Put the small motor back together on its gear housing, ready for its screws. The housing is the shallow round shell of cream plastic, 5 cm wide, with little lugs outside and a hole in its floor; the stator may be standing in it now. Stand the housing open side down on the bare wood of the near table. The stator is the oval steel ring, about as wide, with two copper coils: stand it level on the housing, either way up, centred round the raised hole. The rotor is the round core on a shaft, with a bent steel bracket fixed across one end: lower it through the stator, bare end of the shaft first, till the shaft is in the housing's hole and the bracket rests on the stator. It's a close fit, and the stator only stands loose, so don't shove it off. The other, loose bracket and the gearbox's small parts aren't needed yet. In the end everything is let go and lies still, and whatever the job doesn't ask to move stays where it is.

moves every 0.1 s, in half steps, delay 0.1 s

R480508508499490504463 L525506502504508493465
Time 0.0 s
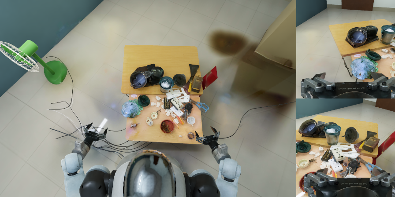C569 R585774308481557580597498524104e571739160 L422775312526554580595499469104e428743167

R461516520498482511462 L548510503508518488464
R433530537496468517471e599508546 L583526504513530477473e452488507
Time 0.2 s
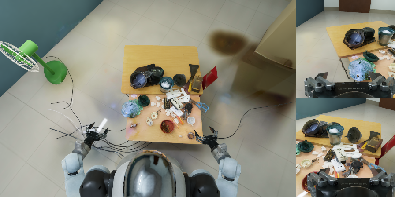C569 R582774309476556579596500529086e574740162 L426775312531552580594497465086e427742167

R410542546497456519490e626510570 L609534509515540469491e438500522
R402556548494446513500 L620556502514544468500
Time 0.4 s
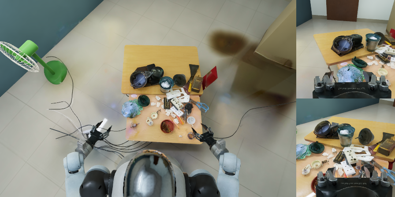C569 R573777313462555575591507541067e584741167 L435777313546543578588492453069e423742168

R399562551490440508500 L625556510517546466500
R403562554489438498500 L625564510516546465500
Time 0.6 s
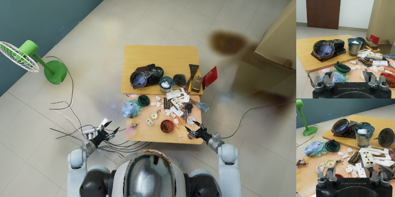C569 R562783318445555563580512559067e598742178 L448781313563532571577486438069e418745173

R407564554492440490500 L619568511517544466500
R408564552494442480500 L617572512516542468500
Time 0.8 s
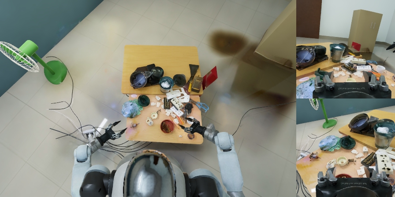C569 R551789323434558548565513575067e610744195 L461787314577519561563482425069e416752182

R412566550493444471500e550502698 L616578513516542468500
R413564548492448464500e517506697 L608576513514540471500
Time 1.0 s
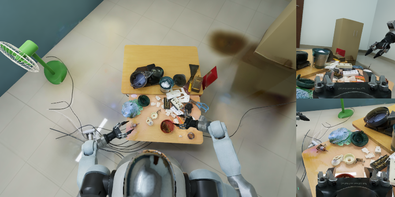C569 R541796327430564532549510587067e616745214 L473794314587505548548481415069e416760194

R419566550494450458500 L601576514510536473500e511554648
R415562550496456455500 L571558513509526479500e499530619
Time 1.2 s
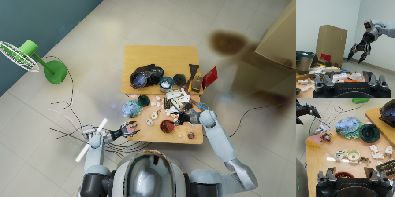C569 R533804331436575517533507594067e617746234 L484800315593493535534482408069e418767207

R417564551498462451500 L548548507505518489500
R422558542500470452500 L521528504501508496500
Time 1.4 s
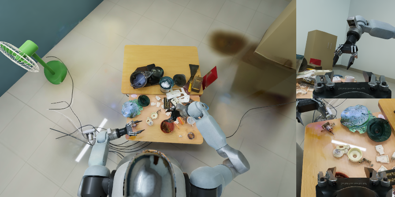C569 R524811336448585507519503598067e611747252 L491806316595486527524484404069e418770218

R432556539503476452500 L507508504e477494521
R453542529502482463500 Le462486511
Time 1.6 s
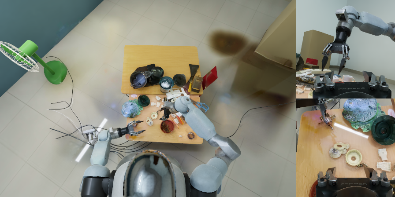C569 R517818340464593504509500600067e603749266 L493807316596484525522483404069e418770223

R458528513499488480500e428518544 L501504496
R492516512500496488500 L504502498
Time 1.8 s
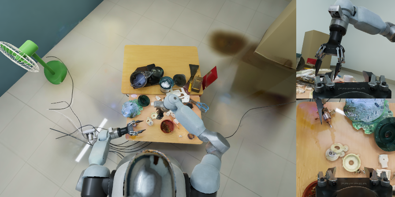C569 R512821342474597502503499600067e593751273 L492808316596484525522483404069e415769223

R495504504
R503500502
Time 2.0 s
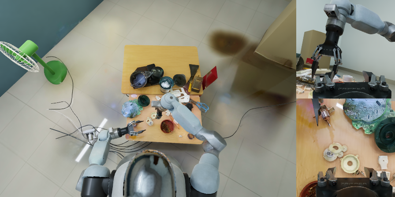C569 R510823343477597502501498600067e590752275 L493808316596484525522483404069e415769223

hold
hold
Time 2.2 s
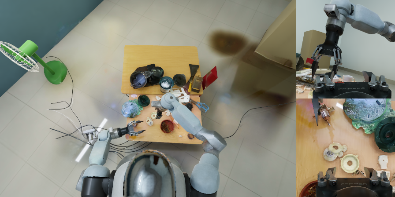C569 R510823343477597502501499600067e590752275 L493808316596484525522483404069e415769224

hold
hold
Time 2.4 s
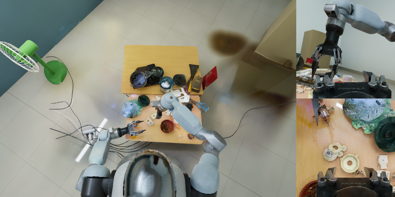C569 R511823343477597502502498600067e590752275 L493808316596484525522483404069e415769224

hold
R499514502498500511500
R498528503499502521500
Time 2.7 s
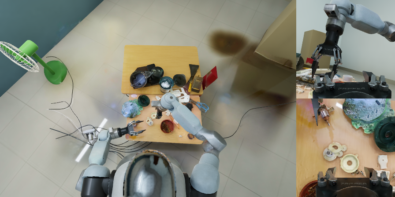C569 R510823343476597502501498600067e590752274 L493808316596484525522483404069e415769224

R500546500497504522500
R495552497497502519500
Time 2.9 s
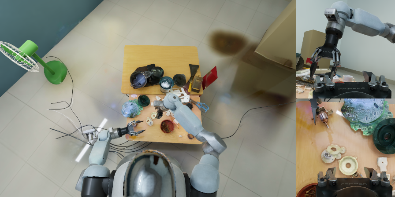C569 R510826344468595502502499600067e590754271 L493808316596484525522483404069e415769224

R489546495498502511500
R484538495
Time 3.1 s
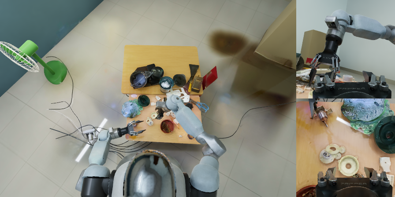C569 R510831344463593502503499600067e590756268 L493808316596484525522483404069e415769224

R485522497499498502476e493502503
R492512497499498502476e501498506
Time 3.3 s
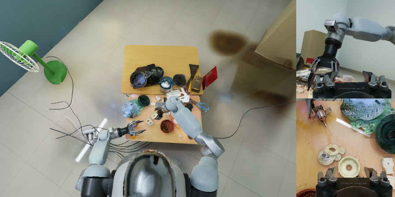C569 R508834344462593501503500600064e588757268 L493808316596484525522483404069e415769224

R497504501500500500483
R501502498500500500492
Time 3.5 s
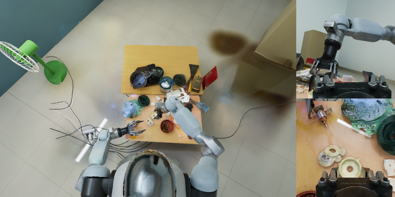C569 R507834344462592501503500600052e588757268 L493808316596484525522483404069e415769224

R501502498500500500492
R501502498500500500492
R500476500
R498452499
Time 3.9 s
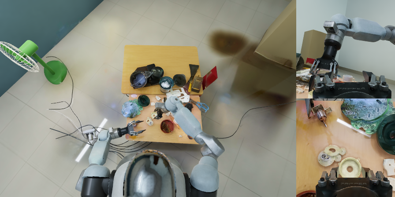C569 R508834343462593501503500600052e589757268 L493808316596484525522483404069e415769224

R493428493487506513490
R488420485474514526490
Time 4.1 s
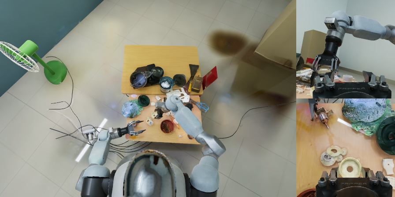C569 R507829342461592498503503600052e590756269 L493808316596484525522483404069e415769224

R497446486462522533490
R496472481454526537490e508494503
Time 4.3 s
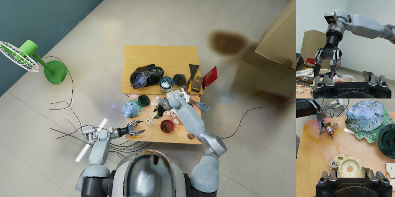C569 R506821340451587491508515599052e591755269 L493808316596484525522483404069e415769224

R495488475452530538490e509496497
R502490475452530533490
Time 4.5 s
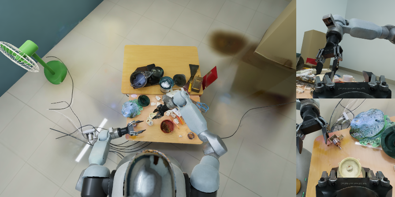C569 R504818337438576482513533593052e591755269 L493808316596484525522483404069e415769224

R499488473451532535490
R493490474449534534490
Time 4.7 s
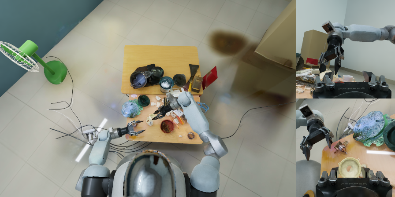C569 R504816335427564477517551584052e592756267 L493808316596484525522483404069e415769224

R491490473449534534490e505512470
R491486473451534535490e524502468
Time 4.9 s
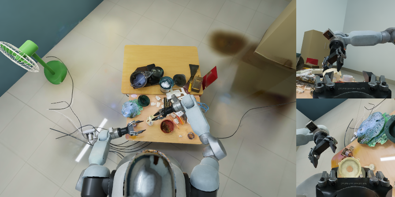C569 R503814332416549476519568571052e591758264 L493808316596484525522483404069e415769224

R501496469451536528490
R497496467449536527490
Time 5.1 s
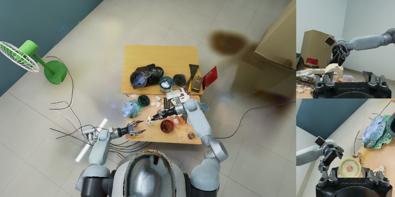C569 R502811331408533480518581556052e594757262 L493808316596484525522483404069e415769224

R497496460448536525490
R494496458448538525490
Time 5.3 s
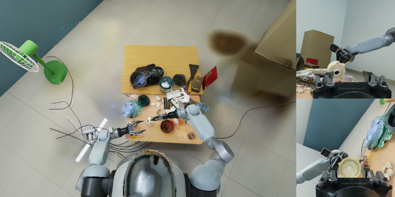C569 R502810329403521489515591539052e601754259 L493808316596484525522483404069e415769224

R494498455451534523490
R489492459457532522490
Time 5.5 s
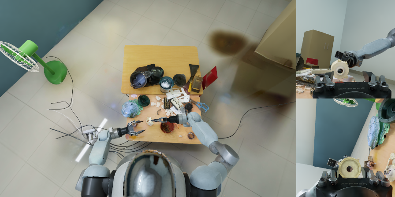C569 R502809326401510501510598519052e606752253 L493808316596484525522483404069e415769224

R491492470470524516490
R491492477481516511490
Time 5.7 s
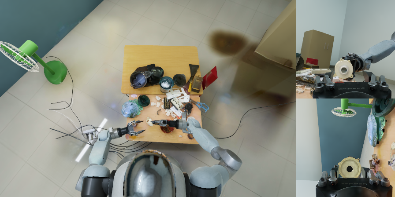C569 R501809323401504511505600504052e608753247 L493808316596484525522483404069e415769224

R496490495491510506490e513492492
R499494497e512488508
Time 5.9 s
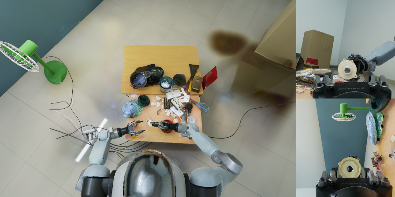C569 R501808321401502516501600498052e609753243 L493808316596484525522483404069e415769224

hold
R498496503
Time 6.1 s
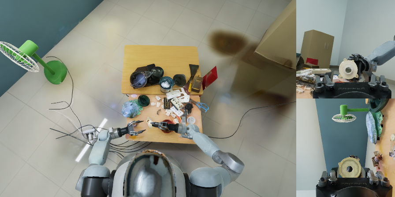C569 R501808321401502516501600497052e610752244 L493808316596484525522483404069e415769224

R499498502
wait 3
L521500504
L542500509500504500500
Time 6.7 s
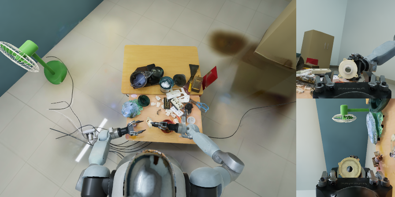C569 R501808321401502516501600497052e610752244 L493808317596485525522483404069e415769224

L552494508e503502521
L544492512e495500518
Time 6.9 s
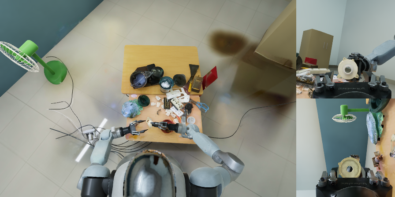C569 R501808321401502516501600497052e610752244 L498808318596484524521483404069e416770225

L528496501500502500475
L514494500500502500475
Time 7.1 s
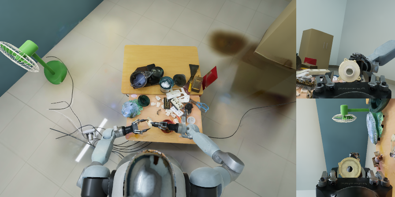C569 R501808321401502516501600497052e610752244 L501808319596485524521483404065e416770227

L506496499500500500482
L504496501500500500493
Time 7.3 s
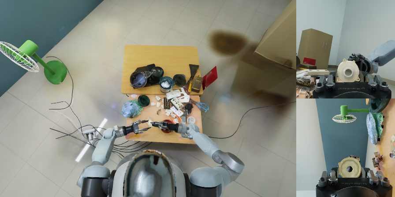C569 R501808321401501517501600497052e610752244 L502807319596485523521483404051e416770227

L504498501500500500493
L503498499500500500493
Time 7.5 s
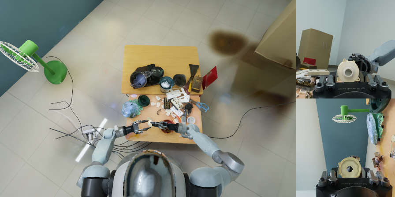C569 R501808321401501517501600497052e610752244 L502807319596485523521483404051e416770227

L503498499
L503498499
L503498499
L503498499
R498500499500498500517 L503498499
R498500499500498500517 L503498499
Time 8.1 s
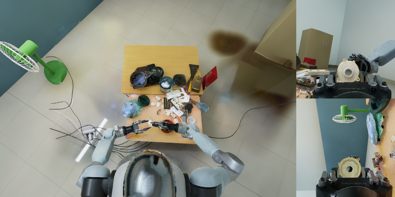C569 R501808321401501516501600497053e610752244 L502807319596485523521483404051e416770227

R500500500500500500513
R503500502e516478527
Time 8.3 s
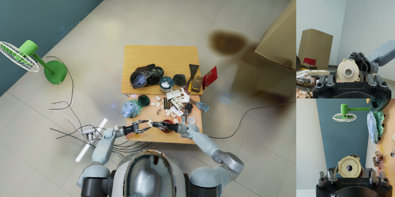C569 R500808321401501516501600497066e610751245 L502807319596485524521483404051e416770227

R526500508e523468534 Le482494510
R548502507 Le479492510
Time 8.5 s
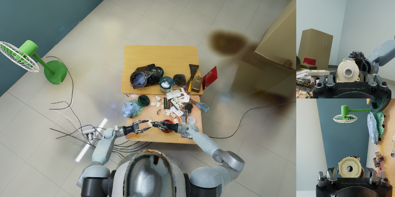C569 R501807321401501516500600497067e612750246 L503807319596485524521483404051e415769227

R579512504508498481493 L498506496497500512490
R596520489515492462493 L499510497493496522490
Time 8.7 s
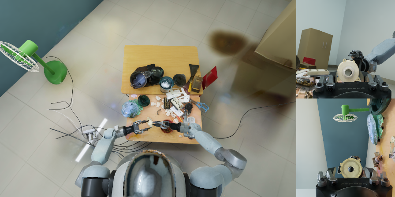C569 R506808321401503515503600498067e615746248 L503808319596487524521482404051e413768227

R605512482520490451495e580396495 L496516488488496537490
R596508477522488448500e574388489 L498522482483494548490
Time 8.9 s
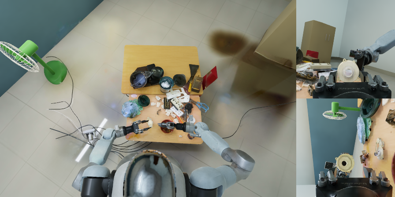C569 R518812320403519512520598504062e621738246 L502810319597499526525481405051e409766224

R593508468523486446500 L498518477483494556490
R591508466523486446500 L503516473482494557490
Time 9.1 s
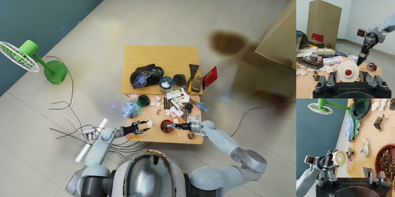C569 R529814317408538510539591514061e629727245 L501815318594520528532479408051e403762220

R591506466523486446500 L505512474482494557490
R590506468525486447500 L508514474480494556490
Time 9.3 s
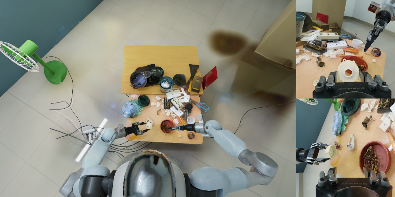C569 R540816314418556509557579524061e633717241 L499818316585543529540480411051e398759218

R588506467524486449500 L508516474480496556490
R587508466522486448500 L509514479483496556490
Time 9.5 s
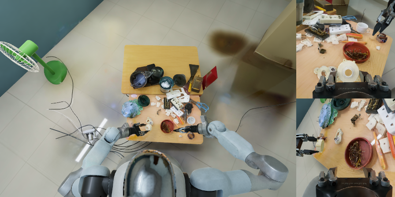C569 R550817311431571511570563534061e637709237 L498821314572564527547482414051e396758221

R588510464522486448500 L510516480482494557490
R585510462522486448500 L465554465472494580490e442276914
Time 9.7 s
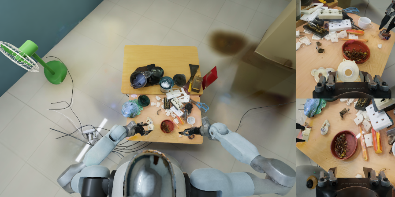C569 R561819309447583515579543542061e638701233 L506818315567569526550484415051e392756234

R581512460518488450500 L422588451464488599490e528266910
R570512459517490456500 L372612455463484619490e598264887
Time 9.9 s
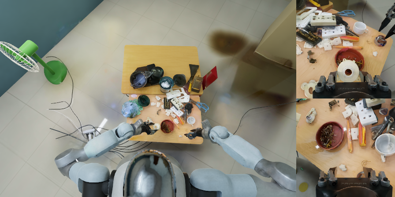C569 R572820306464591520584522550061e639696230 L516814314566572522549481415051e389748256

R549510465511492469500 L334618465468486622490e618284821
R528508468505496482500 L309612485477488619490e625308754
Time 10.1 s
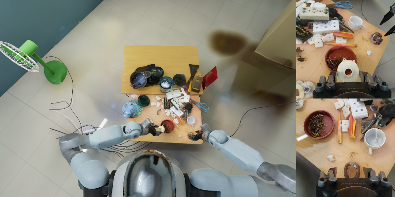C569 R579821304478594525584505554061e640692228 L521817309557581515552479418051e393740277

R512504482503498492500 L311588508489492600490e596346675
R501504484 L346554524498496568490e560394602
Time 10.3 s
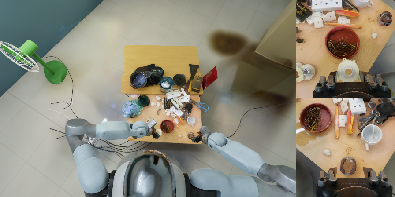C569 R582821302484595527583498556061e640691228 L513825305534594509558486420051e401729294

R497504491 L415520528504498531490e519448536
R499504490 L464512508501496510490
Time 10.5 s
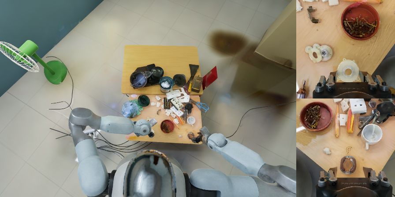C569 R582821302484595528583498556061e640691227 L502828308516598510560498420051e407720303

R498502492 L479510499
R498504492 L478510500
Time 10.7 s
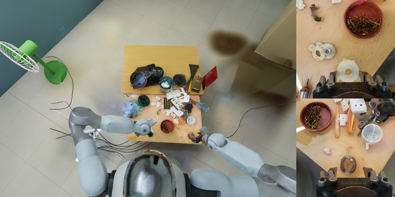C569 R582822302484595527583498556061e640691227 L501828308514598510560499420051e408719304

R501502496 L478510500
L478510500
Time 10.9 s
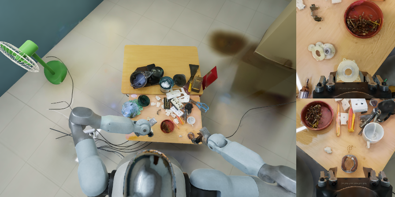C569 R582822301483595527583499556061e640690227 L500829308514598510560499420051e408719304

L484506499
L490504501
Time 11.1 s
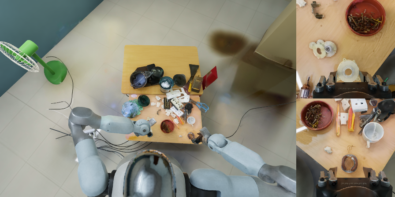C569 R582822301483595527583499555061e640690227 L499829308513599510561500420051e407719304

L496502499
hold
